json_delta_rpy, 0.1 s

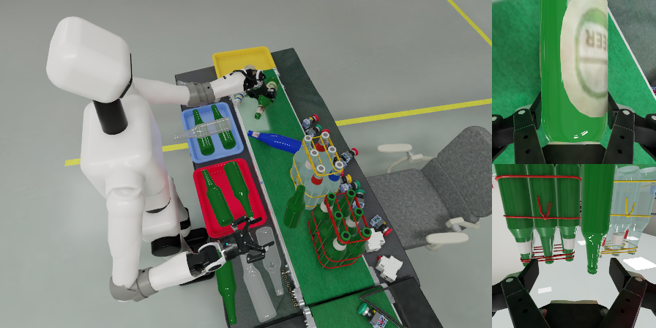R 387 -304 230, 98 20 0, -20 98 0, 88. L 575 392 93, 39 14 -91, 81 -53 27, 67. Camera 227 -661 1215, 13 53 -84, 97 -23 0

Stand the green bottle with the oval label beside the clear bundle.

{"right": {"grip": 1.00}, "left": {"position": {"x": -0.1, "y": -0.8, "z": 13.9}, "rotation": {"roll": 1.4, "pitch": -2.0, "yaw": -2.3}, "grip": 0.28}}
